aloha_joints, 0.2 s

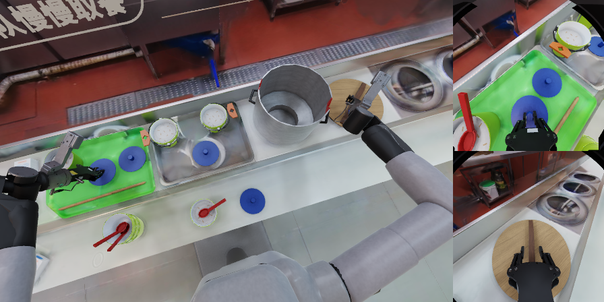R joints -65 101 44 -80 124 4 -48, 495 -681 68, 49 -65 -59, -80 -61 0, 40. L joints -108 60 125 -65 -57 32 -55, 539 408 44, 30 -30 -91, -70 -71 0, 19. Camera 187 4 845, 32 -11 -94, -31 -95 0
[-1.887, 1.052, 2.173, -1.134, -1.003, 0.555, -0.962, 0.27, -1.137, 1.769, 0.775, -1.400, 2.173, 0.073, -0.843, 0.57]

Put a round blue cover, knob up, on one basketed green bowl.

[-1.895, 1.054, 2.173, -1.136, -1.000, 0.557, -0.966, 0.00, -1.137, 1.769, 0.775, -1.400, 2.173, 0.073, -0.843, 0.57]
